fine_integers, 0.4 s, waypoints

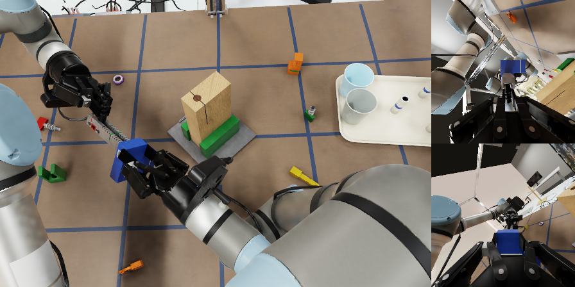R 420 157 238, 67 74 6, 55 -45 -71, 55. L 515 231 242, -76 -65 8, 44 -60 -67, 17. Camera 170 -22 809, 41 3 -91, -2 -100 -4
42010,15741,23821,-16375,-341,-12042,5468,51508,23136,24159,-15895,-13916,22995,1657

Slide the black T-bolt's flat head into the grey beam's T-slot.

42005,15744,23827,-16377,-342,-12042,1335,51092,22703,24226,-15879,-13919,23017,0
